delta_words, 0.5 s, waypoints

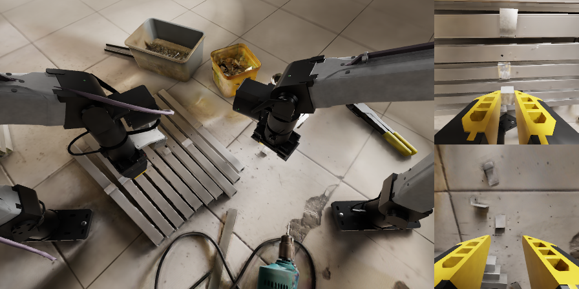R 153 492 267, 12 99 12, 75 -2 -66, 48. L -205 490 205, -1 100 -6, 70 -3 -71, 18. Camera 547, 1 87 49, 100 -1 0

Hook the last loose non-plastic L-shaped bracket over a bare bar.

R left 1 near 1 tipaway 0 open 1 L left 6 away 4 tipaway 1 ccw 1 tipleft 1 close 18
